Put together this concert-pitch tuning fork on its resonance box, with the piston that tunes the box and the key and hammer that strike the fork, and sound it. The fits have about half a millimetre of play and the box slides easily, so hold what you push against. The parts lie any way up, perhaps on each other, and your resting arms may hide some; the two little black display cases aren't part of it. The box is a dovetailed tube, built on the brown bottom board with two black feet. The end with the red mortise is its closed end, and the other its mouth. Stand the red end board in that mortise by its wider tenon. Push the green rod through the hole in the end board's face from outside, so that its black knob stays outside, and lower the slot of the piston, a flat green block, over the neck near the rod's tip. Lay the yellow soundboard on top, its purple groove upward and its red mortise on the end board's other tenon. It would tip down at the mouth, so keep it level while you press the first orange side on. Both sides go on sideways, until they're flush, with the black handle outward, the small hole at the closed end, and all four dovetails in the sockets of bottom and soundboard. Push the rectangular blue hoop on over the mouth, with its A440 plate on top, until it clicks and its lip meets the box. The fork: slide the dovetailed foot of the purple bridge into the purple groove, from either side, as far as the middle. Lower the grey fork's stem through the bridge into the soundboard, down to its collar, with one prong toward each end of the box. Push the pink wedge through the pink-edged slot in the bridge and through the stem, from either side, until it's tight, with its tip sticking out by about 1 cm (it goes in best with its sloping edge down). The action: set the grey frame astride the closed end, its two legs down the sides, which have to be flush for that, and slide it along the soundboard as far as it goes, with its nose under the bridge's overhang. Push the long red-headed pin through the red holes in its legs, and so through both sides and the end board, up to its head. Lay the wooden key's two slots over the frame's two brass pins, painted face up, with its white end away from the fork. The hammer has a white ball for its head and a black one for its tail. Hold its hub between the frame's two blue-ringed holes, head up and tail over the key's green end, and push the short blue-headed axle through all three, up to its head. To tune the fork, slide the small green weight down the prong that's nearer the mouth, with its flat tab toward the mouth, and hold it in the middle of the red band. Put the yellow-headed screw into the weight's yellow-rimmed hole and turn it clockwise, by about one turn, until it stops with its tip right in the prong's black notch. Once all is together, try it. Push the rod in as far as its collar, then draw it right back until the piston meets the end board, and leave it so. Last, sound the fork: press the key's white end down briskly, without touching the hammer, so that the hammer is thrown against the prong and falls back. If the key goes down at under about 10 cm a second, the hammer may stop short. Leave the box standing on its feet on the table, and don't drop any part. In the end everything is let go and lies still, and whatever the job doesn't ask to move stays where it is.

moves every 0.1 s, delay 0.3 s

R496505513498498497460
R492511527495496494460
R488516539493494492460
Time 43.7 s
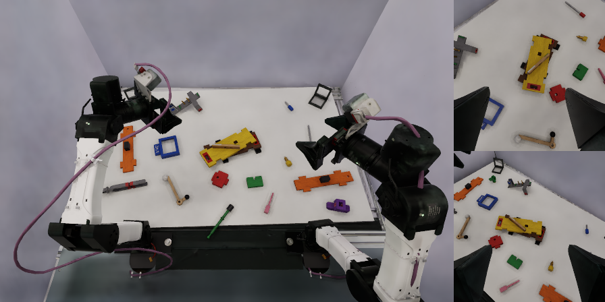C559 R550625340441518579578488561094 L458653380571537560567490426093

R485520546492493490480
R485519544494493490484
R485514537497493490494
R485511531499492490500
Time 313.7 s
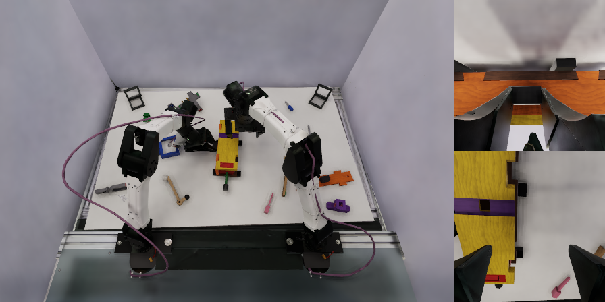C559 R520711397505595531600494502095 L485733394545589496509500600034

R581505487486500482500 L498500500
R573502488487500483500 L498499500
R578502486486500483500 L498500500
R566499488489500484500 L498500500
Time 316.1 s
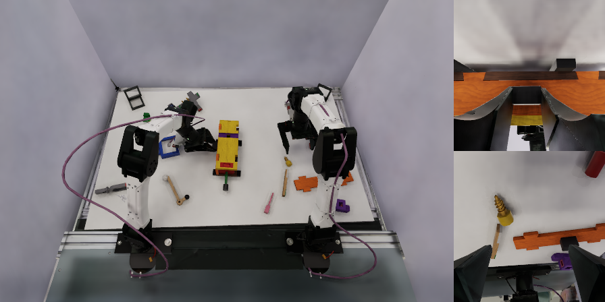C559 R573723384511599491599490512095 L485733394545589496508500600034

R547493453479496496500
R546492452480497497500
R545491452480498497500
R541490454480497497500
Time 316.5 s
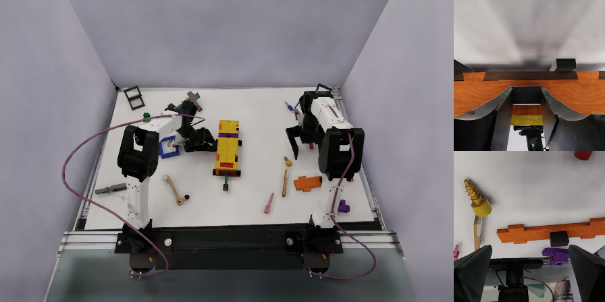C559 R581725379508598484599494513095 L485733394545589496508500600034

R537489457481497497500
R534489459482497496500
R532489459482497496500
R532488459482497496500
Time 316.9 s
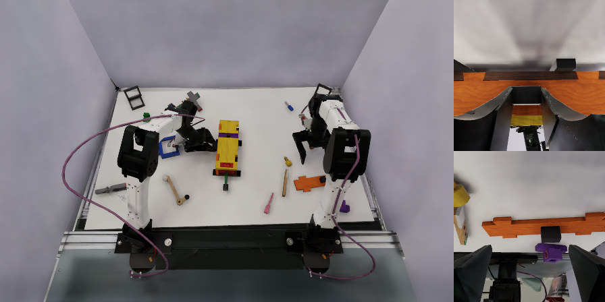C559 R587726374505598479599498514095 L485733394545589496508500600034

R531487460482497496500
R531488459482498496500
R530487461482498496500
R527487462483498496500
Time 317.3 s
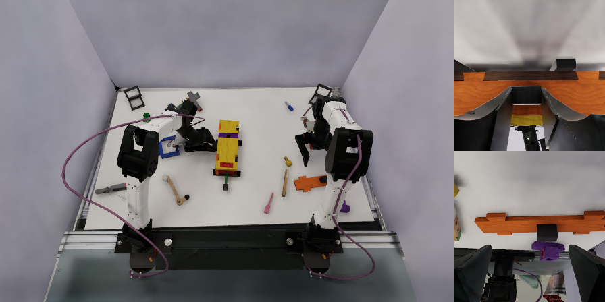C559 R589726371503597476599501515095 L485733394545589496508500600034

R526486465484498495500
R524486466484498495500
R524486466484498495500
R524486466484498495500
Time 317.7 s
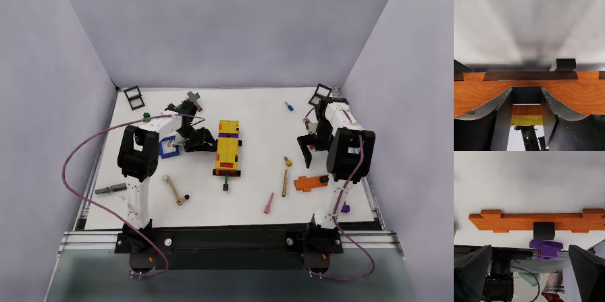C559 R591727370502597475599502515095 L485733394545589496508500600034

R522487468485498495500
R517488472487498495500
R510489478489497495500
R505491484491498496500
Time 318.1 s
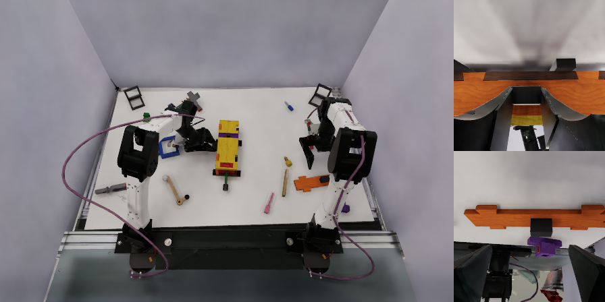C559 R593726367501596472599503515095 L485733394545589496508500600034

R503493489494499497500
R501496493496499499500
R499498498
hold
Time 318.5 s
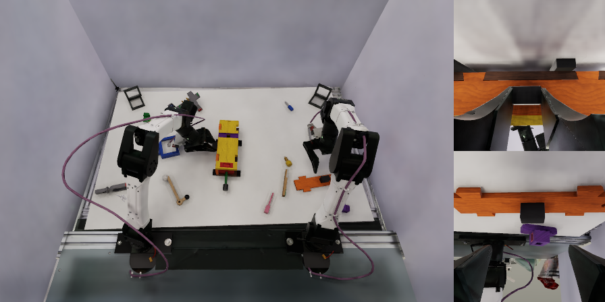C559 R597724362505593463599501516095 L485733394545589496508500600034

R498501502
R499501502
R499501503
R499501503
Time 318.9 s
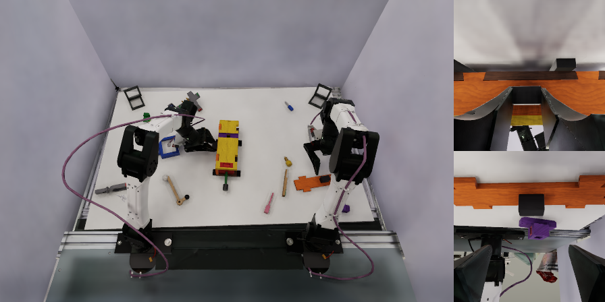C559 R597723361506592461599501517095 L485733394545589496508500600034

R499501503
R499501502
R500501502
R499501502
R500502498506504505465
R501503494512507510465
R502503490517509514474
R503503490520510516500
R501505495523508516500
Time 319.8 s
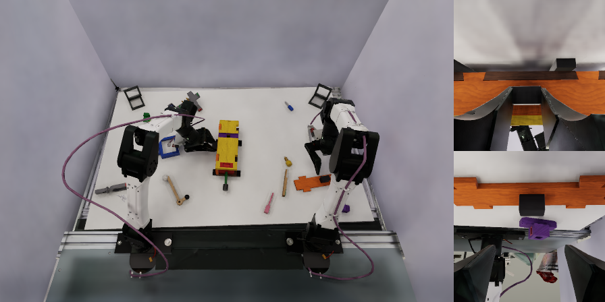C559 R596723360503593463599503515062 L485733394545589496508500600034

R498508498524507516500
R497509500525506515500
R498508503527505514500
R499507506529504512500
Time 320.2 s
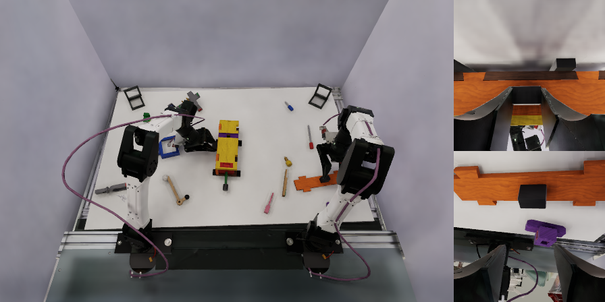C559 R598722354490597478599512506060 L485733394545589496508500600034

R499506507530503511500
R499505509531503509500
R499504510531502507500
R499503511532501506500
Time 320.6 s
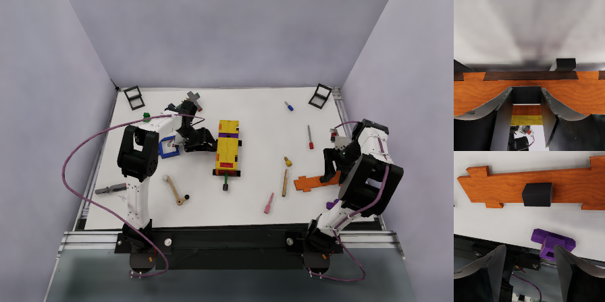C559 R598723350478597501597522502060 L485733394545589496508500600034

R500502512532500504500
R501501513533500503500
R502500514533499501500
R502499514533499499500
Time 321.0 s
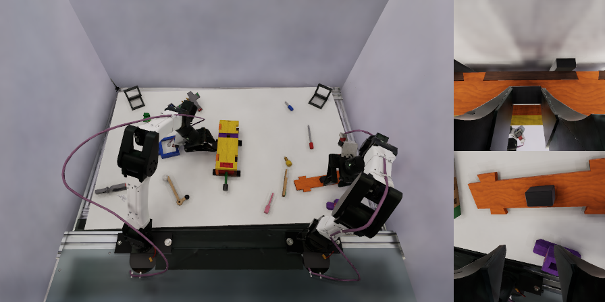C559 R598723348473592529596527503060 L485733394545589496508500600034

R502498514533498497500
R503497513533498495500
R504495513533497494500
R504495513533497492500
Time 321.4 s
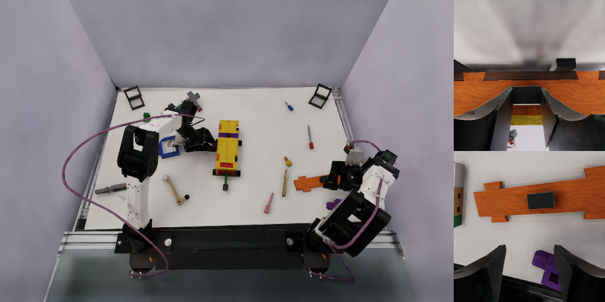C559 R598724347475582552597525507060 L485733394545589496508500600034

R503494512533496490500
R503494511532495488500
R503492511532495487500
R503492512524495490500
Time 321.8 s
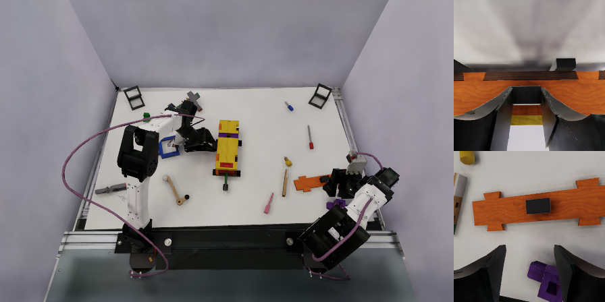C559 R598725346482567572598516510060 L485733394545589496508500600034

R502492512517495493500
R502491512512495496500
R502494509508496498500
R501497507507496499500
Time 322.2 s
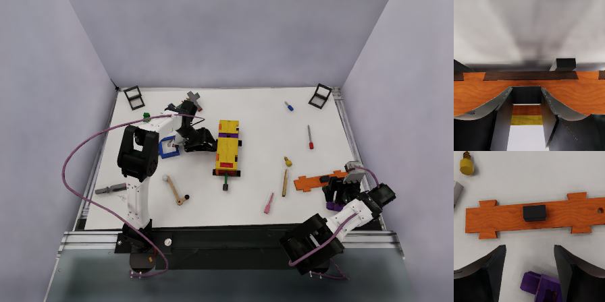C559 R598724346488554583599504512060 L485733394545589496508500600034

R501498506506497500500
R501499505505498500500
R500499504503499500500
R500498502
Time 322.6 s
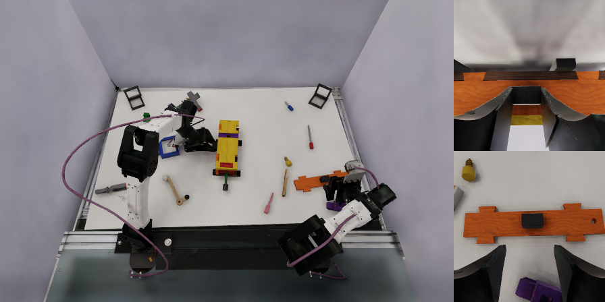C559 R598723348487550586599500515060 L485733394545589496508500600034

hold
hold
hold
hold
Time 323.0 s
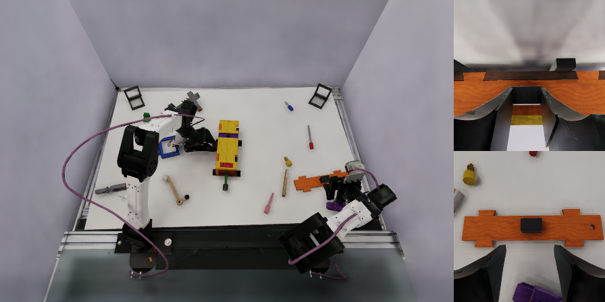C559 R599722349486547587599499517060 L485733394545589496508500600034

R498510507
R497519514
R498519514
R503518515498503499500
R510513515499505497500
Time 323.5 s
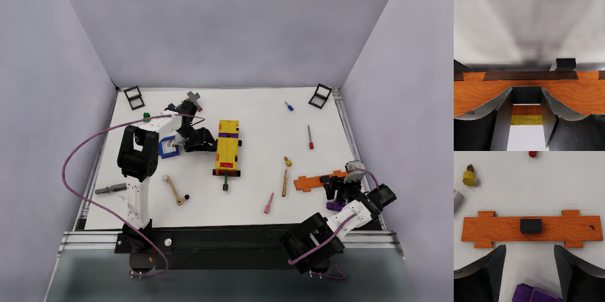C559 R598723350485546588599499517060 L485733394545589496508500600034

R509513515499504497500
R509513514499505497500
R510508511499505497500
R510506510500505496500
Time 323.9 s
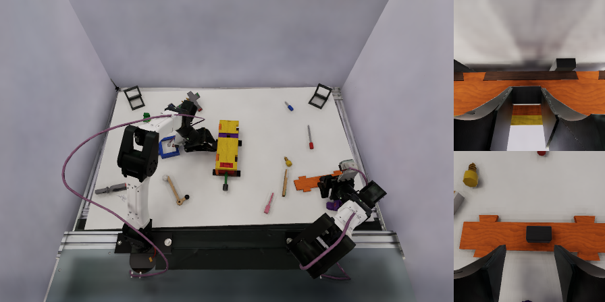C559 R595730354482546587598502520060 L485733394545589496508500600034

R509504509500504496500
R508505508499504496500
R506507507499503497500
R506507507499504497500
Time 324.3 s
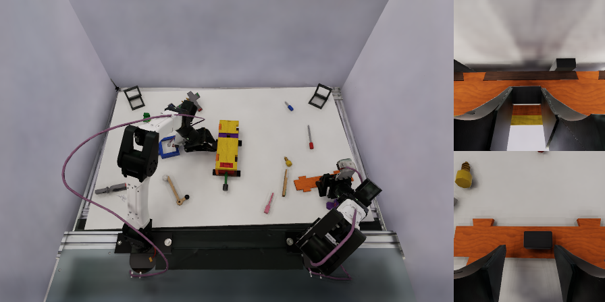C559 R596732356483546587598502518060 L485733394545589496508500600034

R506507507499504498500
R506504506499504498500
R507502504499504497500
R507500503499503497500
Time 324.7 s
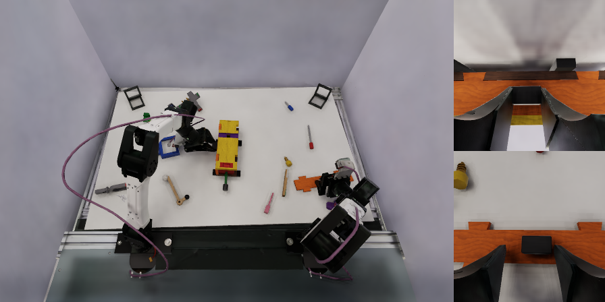C559 R596734358483547587598502518060 L485733394545589496508500600034

R506501501499503497500
R506501501499503498500
R506501501499503498500
R505501501499502498500
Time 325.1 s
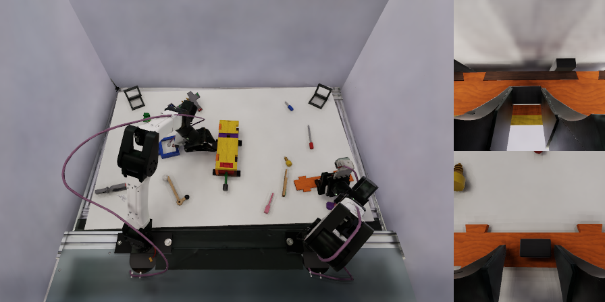C559 R596735359483546587598502518060 L485733394545589496508500600034

R503501501
hold
hold
hold
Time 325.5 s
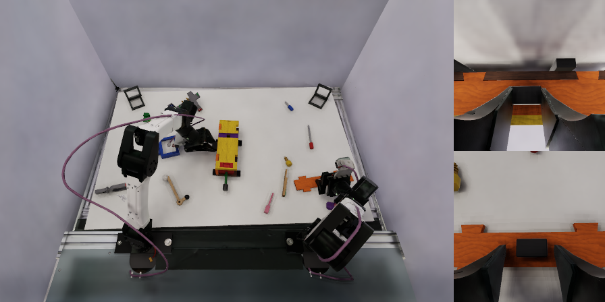C559 R597735359486547587599500516060 L485733394545589496508500600034

hold
hold
hold
R500499502
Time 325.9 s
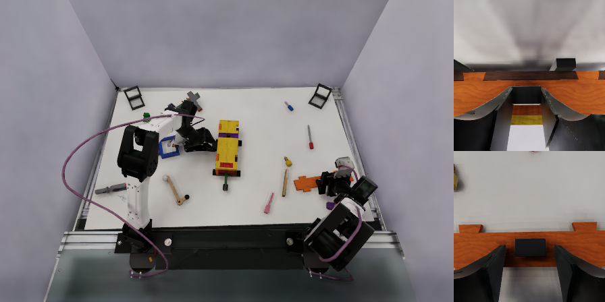C559 R597735359486548587599500515060 L485733394545589496508500600034

R499498503
R499498503
R500497502
R502497501
R503498501
R503498501
R502498501
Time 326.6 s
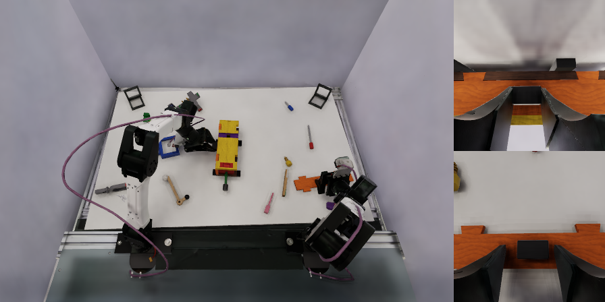C559 R597735359486548587599501516060 L485733394545589496508500600034

R502498501
R502498501
R502498501
R502498501
R502498501
R502498501
R502498501
R501498501500500499460
R501498501500500499460
R501498501500500500460
R500498501500500500467
R500498501500500500467
R499499500500500500467
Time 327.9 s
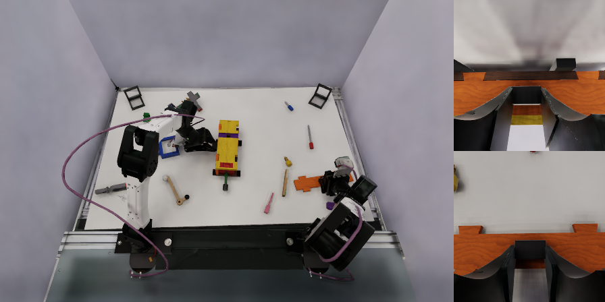C559 R597735359487548587599500515034 L485733394545589496508500600034

R499491500
R498483499
R498475499
R497473499
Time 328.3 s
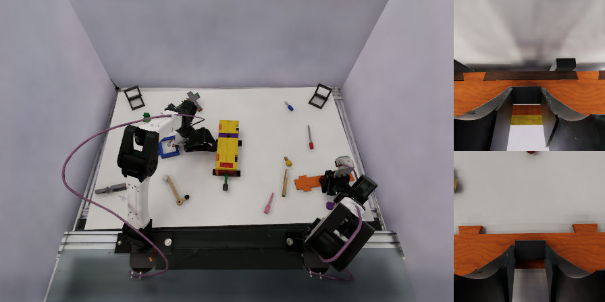C559 R598735359487548587599499515034 L485733394545589496508500600034

R495487496497500504490
R493499495496500505490
R493508494495499505490
R494508495496499504490
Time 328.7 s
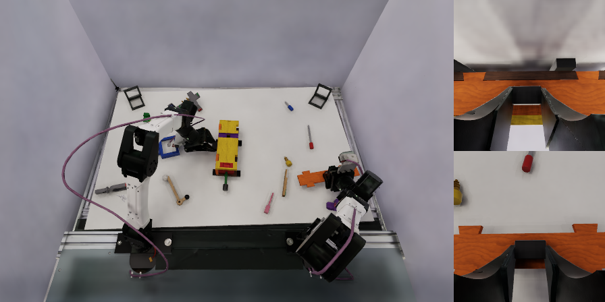C559 R599725361489545589599495515034 L485733394545589496508500600034

R496506497498499503490
R497504499
R498502499
R498501500
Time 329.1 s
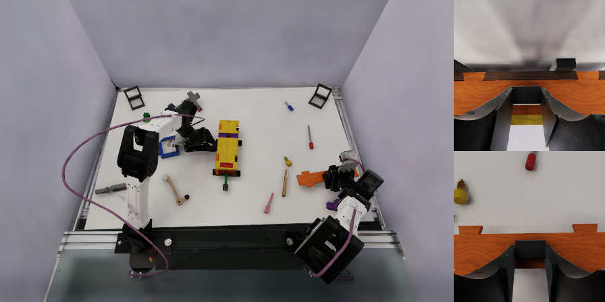C559 R598725360488547587599499515034 L485733394545589496508500600034

hold
hold
R494494504497501507490
R489488509494502514490
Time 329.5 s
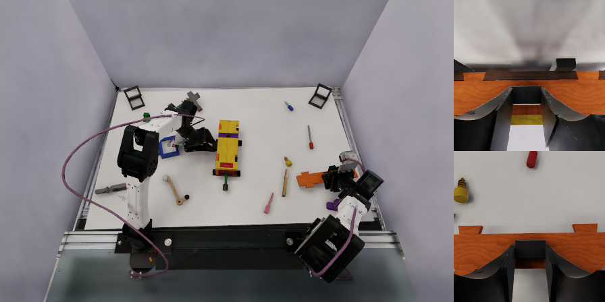C559 R598726359487548587599500515034 L485733394545589496508500600034

R485482513491503520490
R484479515489505523490
R483481512486508525490
R481483510484509526490
R480484509482510526490
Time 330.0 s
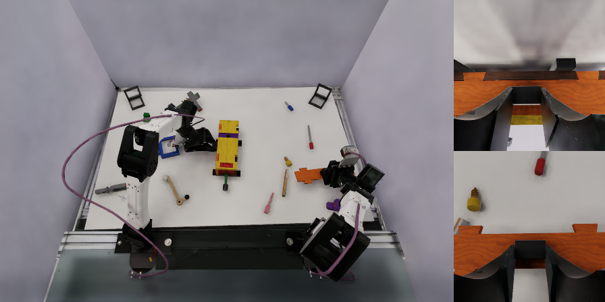C559 R595722363481550585598511516034 L485733394545589496508500600034

R480483509481511525490
R479483509480511524490
R478483508479511524490
R478482508478512523490
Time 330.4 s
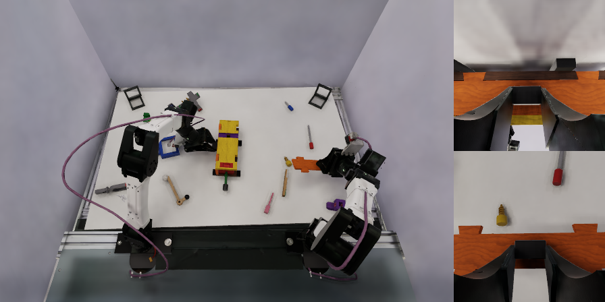C559 R589714368471554579592538508034 L485733394545589496508500600034

R477483507478512522490
R477482507477513521490
R476482506477513521490
R476483506475514520490
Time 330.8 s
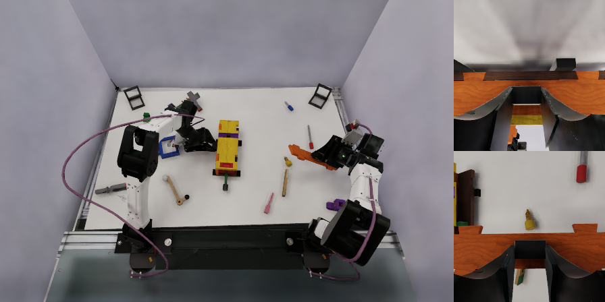C559 R583707373464559572582557495034 L485733394545589496508500600034

R475484506475514519490
R474487506474514517490
R474490506474514516490
R474495506473515515490
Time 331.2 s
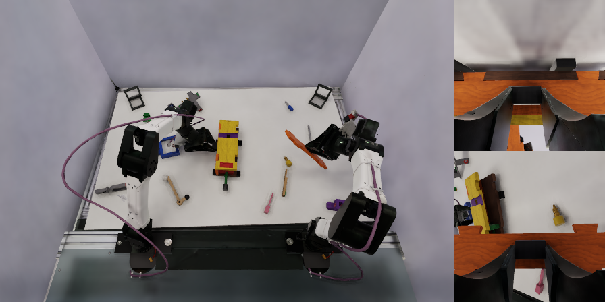C559 R576701376458564565571568479034 L485733394545589496508500600034

R474500507473516514490
R474506508473516513490
R474511510473516512490
R474515512473517511490
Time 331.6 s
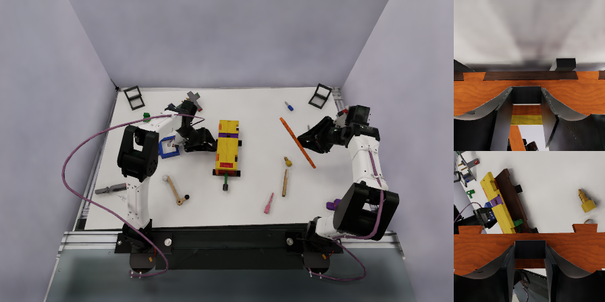C559 R568697380452569555556572459034 L485733394545589496508500600034

R474518513473517509490
R473521512473517508490
R472522512473517506490
R471524512474518505490
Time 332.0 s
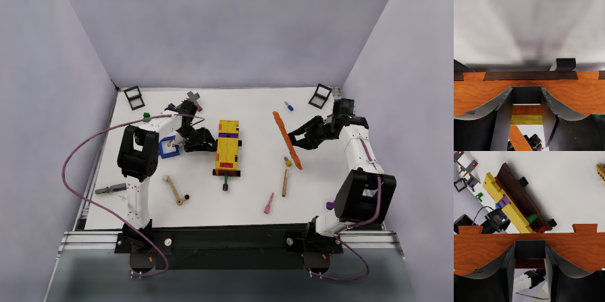C559 R559701384448574543542565437034 L485733394545589496508500600034

R470525511474518504490
R470527510474519502490
R470528511475519501490
R470529511475519499490
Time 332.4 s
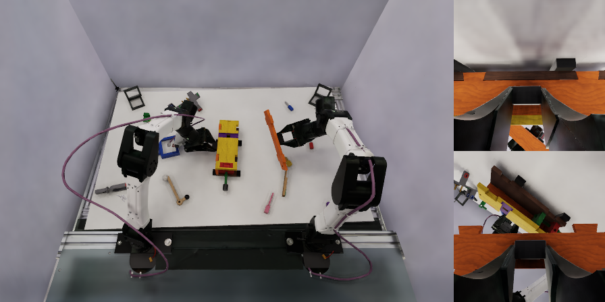C559 R549708387446579530528550418034 L485733394545589496508500600034

R469531510476520498490
R480522508483516497490
R480523506483516496490
R482522505484515496490
